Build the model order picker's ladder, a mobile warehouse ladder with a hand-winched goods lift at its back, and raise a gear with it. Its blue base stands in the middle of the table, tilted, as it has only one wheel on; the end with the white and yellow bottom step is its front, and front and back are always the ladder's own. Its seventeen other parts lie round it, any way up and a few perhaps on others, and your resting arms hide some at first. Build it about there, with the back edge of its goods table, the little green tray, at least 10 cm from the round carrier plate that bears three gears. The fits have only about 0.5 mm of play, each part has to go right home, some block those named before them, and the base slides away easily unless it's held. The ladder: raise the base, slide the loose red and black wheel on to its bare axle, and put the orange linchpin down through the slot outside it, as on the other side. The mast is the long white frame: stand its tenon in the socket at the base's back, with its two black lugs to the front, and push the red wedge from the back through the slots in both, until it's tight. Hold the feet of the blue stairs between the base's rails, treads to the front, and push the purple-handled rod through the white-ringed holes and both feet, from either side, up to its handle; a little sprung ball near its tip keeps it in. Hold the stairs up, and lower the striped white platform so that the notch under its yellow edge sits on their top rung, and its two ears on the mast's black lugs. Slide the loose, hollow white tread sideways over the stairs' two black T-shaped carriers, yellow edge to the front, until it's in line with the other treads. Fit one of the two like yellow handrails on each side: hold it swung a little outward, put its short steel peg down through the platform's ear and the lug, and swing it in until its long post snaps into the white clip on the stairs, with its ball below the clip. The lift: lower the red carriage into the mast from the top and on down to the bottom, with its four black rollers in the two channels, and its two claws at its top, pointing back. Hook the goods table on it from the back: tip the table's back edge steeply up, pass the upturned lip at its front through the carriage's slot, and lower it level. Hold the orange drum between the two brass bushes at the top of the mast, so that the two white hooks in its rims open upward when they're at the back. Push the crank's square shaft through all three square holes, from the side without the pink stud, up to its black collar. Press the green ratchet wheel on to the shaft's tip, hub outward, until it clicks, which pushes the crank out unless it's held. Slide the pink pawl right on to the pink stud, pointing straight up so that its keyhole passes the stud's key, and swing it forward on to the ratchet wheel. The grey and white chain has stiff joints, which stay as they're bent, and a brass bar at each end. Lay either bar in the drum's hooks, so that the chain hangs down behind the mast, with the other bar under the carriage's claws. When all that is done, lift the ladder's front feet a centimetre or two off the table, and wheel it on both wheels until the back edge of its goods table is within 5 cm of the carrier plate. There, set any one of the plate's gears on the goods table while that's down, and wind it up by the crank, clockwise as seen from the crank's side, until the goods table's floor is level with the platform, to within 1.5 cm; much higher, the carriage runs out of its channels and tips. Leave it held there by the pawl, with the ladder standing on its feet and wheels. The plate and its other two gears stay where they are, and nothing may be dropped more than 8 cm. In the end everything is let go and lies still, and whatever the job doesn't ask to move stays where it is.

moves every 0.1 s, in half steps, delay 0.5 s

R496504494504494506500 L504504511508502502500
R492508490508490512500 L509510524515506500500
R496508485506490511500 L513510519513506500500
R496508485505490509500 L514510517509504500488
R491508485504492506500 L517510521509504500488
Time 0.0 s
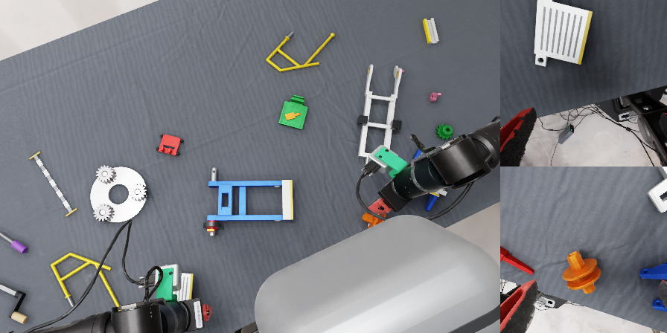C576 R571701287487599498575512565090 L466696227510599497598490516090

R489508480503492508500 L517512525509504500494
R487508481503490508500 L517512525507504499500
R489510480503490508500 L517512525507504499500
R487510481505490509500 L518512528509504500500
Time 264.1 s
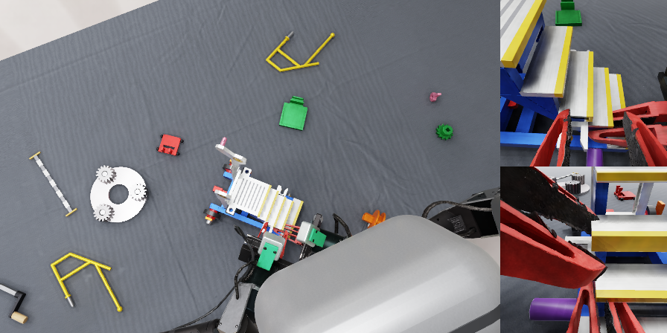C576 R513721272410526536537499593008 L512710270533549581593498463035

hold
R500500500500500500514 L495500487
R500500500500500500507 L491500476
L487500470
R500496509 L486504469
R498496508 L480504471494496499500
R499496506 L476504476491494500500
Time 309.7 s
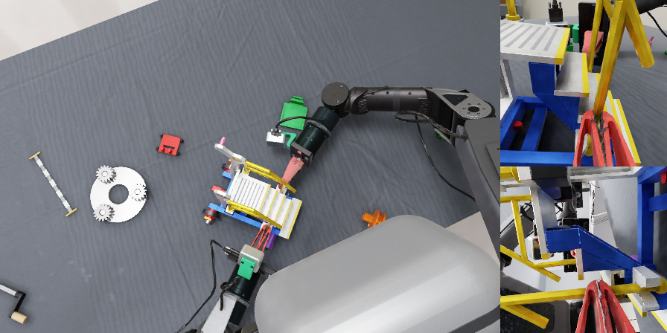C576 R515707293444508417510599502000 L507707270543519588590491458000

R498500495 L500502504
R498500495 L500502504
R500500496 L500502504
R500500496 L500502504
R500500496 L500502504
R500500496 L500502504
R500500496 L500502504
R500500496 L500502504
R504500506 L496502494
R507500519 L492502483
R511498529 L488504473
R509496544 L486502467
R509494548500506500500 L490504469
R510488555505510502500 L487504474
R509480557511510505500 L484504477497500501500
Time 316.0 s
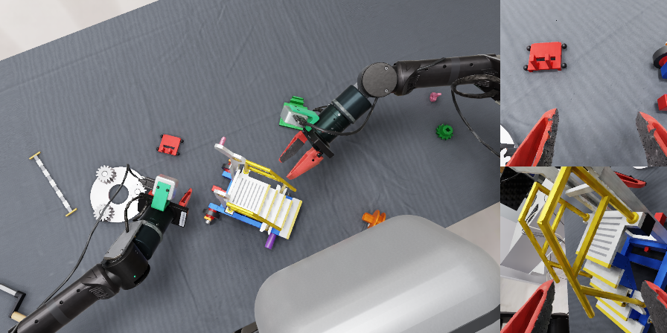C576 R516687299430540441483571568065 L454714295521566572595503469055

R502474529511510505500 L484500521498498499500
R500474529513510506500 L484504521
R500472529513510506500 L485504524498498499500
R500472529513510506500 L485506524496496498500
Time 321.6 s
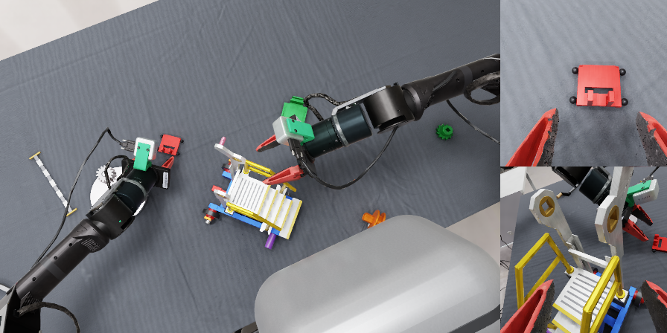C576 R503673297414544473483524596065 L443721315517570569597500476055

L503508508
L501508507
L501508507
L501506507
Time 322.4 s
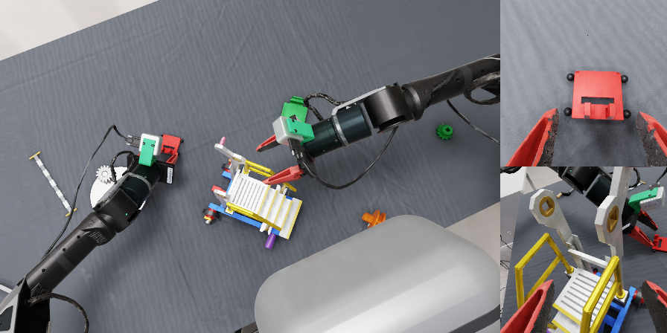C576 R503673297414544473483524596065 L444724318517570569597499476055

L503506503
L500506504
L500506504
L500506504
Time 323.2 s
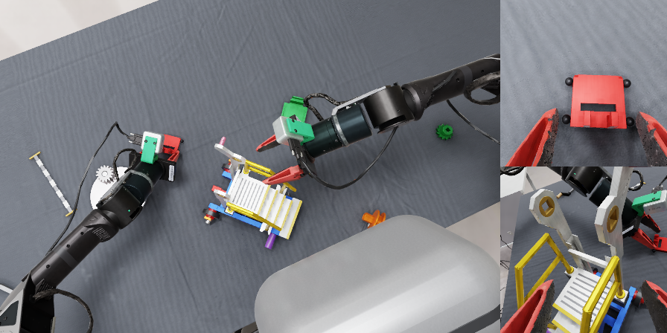C576 R503673297414544473483524596065 L445726320517570569597500476055

L500506504
L500504504500500500460
L501502503500500500460
L499502502500500500460
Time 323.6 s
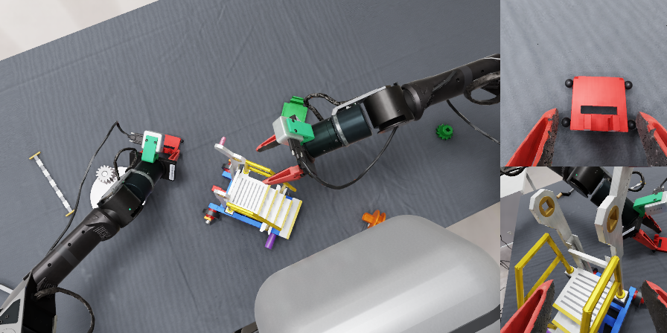C576 R503673297414544473483524596065 L445726320517570569597500476055

L497502501499500502478
L498502499499500502478
L498502499500498500478
hold
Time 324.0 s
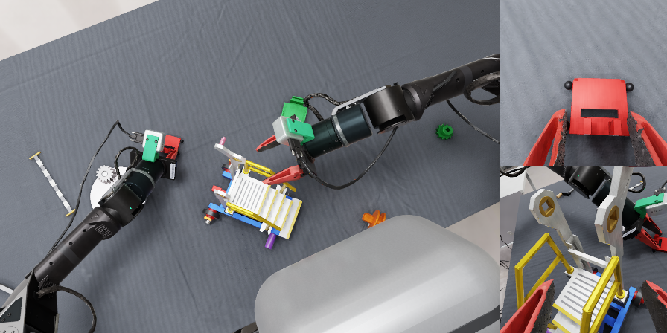C576 R503673297414544473483524596065 L445727321517570569597500476024

hold
hold
hold
L500498500498498499490
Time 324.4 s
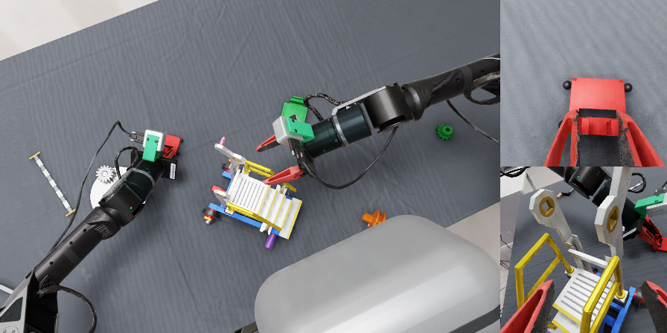C576 R503673297414544473483524596065 L445727321517570569597500476024

L499492502494494493490
L499482506491488487490
L502470510487480481490
L507456514485476475490
L511444514480472471490
L518428515479472468490
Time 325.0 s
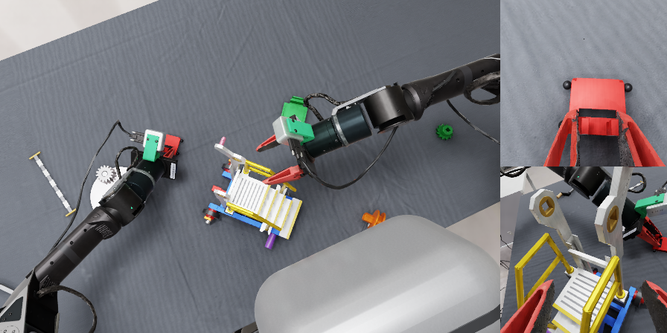C576 R503673297414544473483524596065 L445726321517571569597499477024

L526414516479472468490
L533408511476470467490
L538404504472470465490
L543398498471472467490
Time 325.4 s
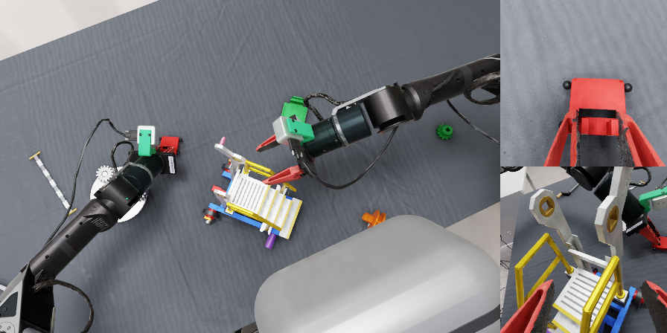C576 R503673297414544473483524596065 L445723320518578560598479498024

L544396490469472471490
L548394482469474472490
L548394476468478474490
L546396471469482477490
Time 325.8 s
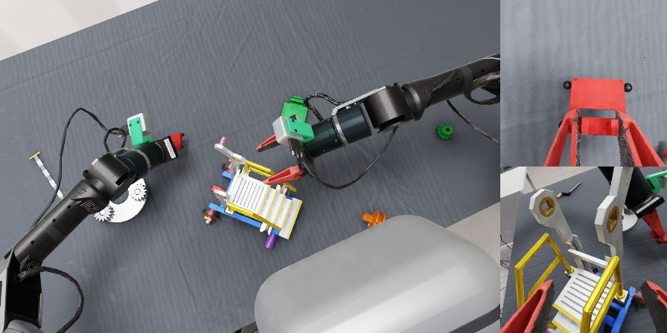C576 R503673297414544473483524596065 L452711318526585547586458528024

L545400468471484482490
L541408468472486485490
L536418470477490487490
L527432475482492492490
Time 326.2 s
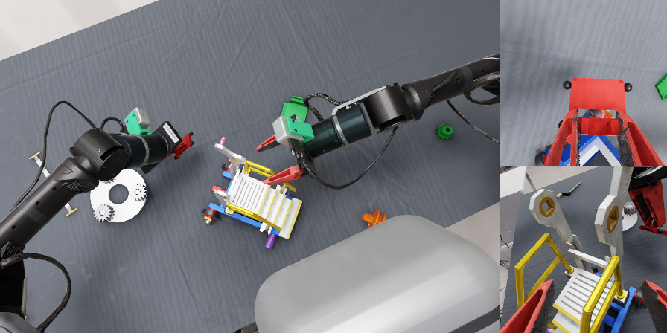C576 R503673297414544473483524596065 L461694312537588529568453557024

L520446481487494494490
L515462491495496498490
L509478500
L505486504
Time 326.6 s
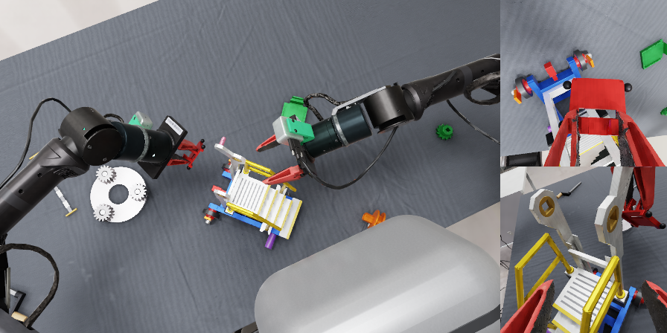C576 R503673297414544473483524596065 L469679303545588513555461574024

L503488503
L503488503
L502488505
L503490503
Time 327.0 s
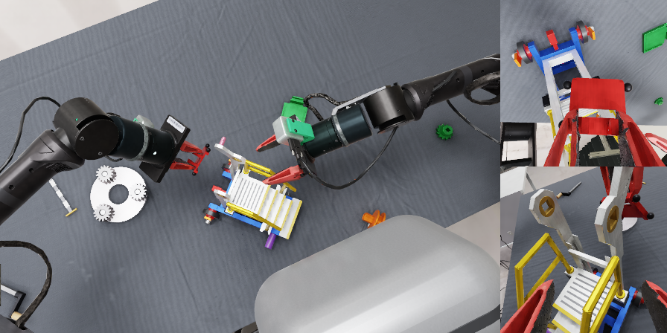C576 R503673297414544473483524596065 L471673300547588508552465578024

L501492503
L501496503
hold
L507500494491498496490
L524502480469490486490
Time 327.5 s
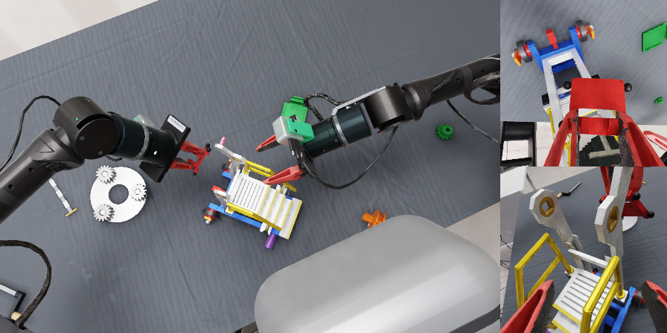C576 R503673297414544473483524596065 L472672300547588508552465578024

L542502466446482479490
L555498461435482474490
L555492466439488474490
L540494479457492483490
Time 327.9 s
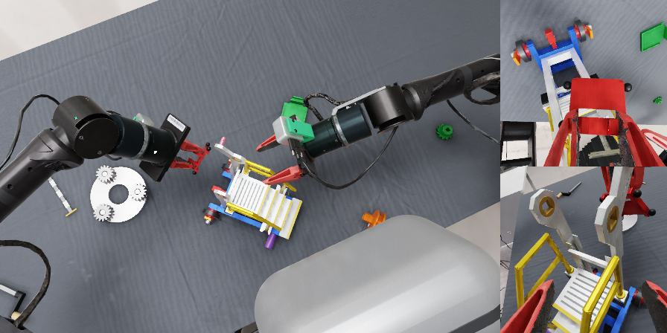C576 R503673297414544473483524596065 L472672300548587507551466579024

L519502491481498493490
L506506496
L501504498
L501504498
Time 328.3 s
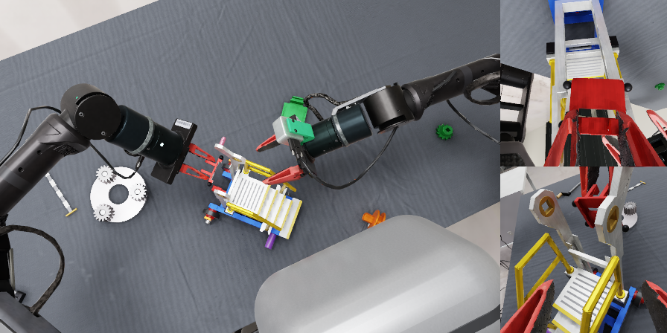C576 R503673297414544473483524596065 L481669293563575480537493593024

L501504498
L501504498
hold
hold
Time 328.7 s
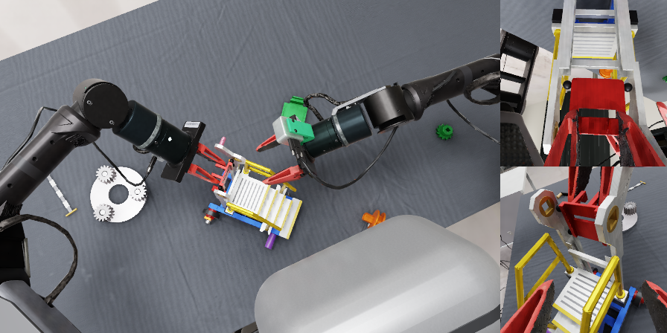C576 R503673297414544473483524596065 L484669292565572475536500593024

hold
hold
L501500498
hold
hold
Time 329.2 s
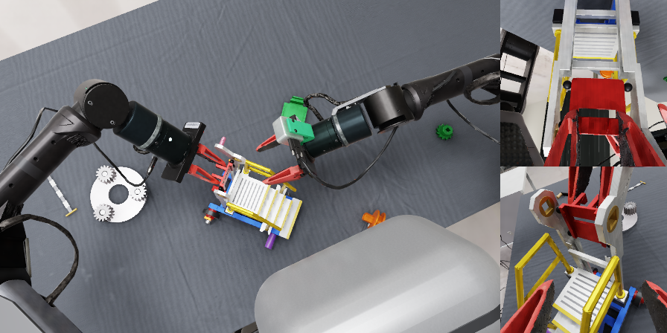C576 R503673297414544473483524596065 L484669292565572475536500593024

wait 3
L501504498
L501508498
L500512500
L500512500
L502510501
L501508503
L499508502
L499508502
L499506502
L499506502
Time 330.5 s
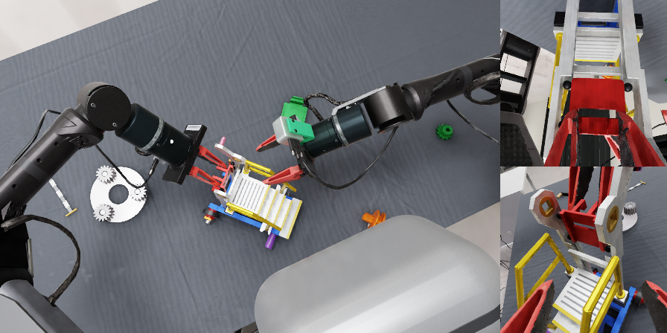C576 R503673297414544473483524596065 L484671292565572474536501593024

L499506502
L499506502
L499508502
L499508502
